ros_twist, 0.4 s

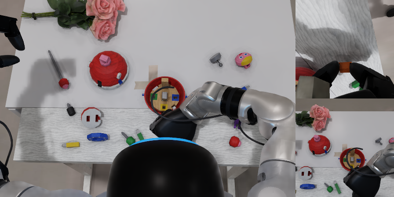R 202 -9 27, 17 18 -97, -91 42 -8, 15, tips -8 66 125, -12 90 123, -48 36 55. L 301 274 308, -4 -61 -79, 89 -38 24, 12, tips 16 76 122, 16 93 127, 51 47 52. Camera -1 2 845, 35 5 -93, -1 -100 -6

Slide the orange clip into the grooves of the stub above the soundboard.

right_twist: {linear: {x: 0.032, y: 0.006, z: 0.083}, angular: {x: -0.08, y: 0.12, z: -0.65}}
right_gripper: {position: 0.000}
right_thumb: {thumb_x: 0.000, thumb_y: 0.000, thumb_z: 0.000}
right_index: {index_x: 0.000, index_y: 0.000, index_z: 0.000}
right_middle: {middle_x: 0.000, middle_y: 0.000, middle_z: 0.000}
left_twist: {linear: {x: 0.000, y: 0.000, z: 0.000}, angular: {x: 0.00, y: 0.00, z: 0.00}}
left_gripper: {position: 0.015}
left_thumb: {thumb_x: 0.000, thumb_y: 0.000, thumb_z: 0.000}
left_index: {index_x: 0.000, index_y: 0.000, index_z: 0.000}
left_middle: {middle_x: 0.000, middle_y: 0.000, middle_z: 0.000}
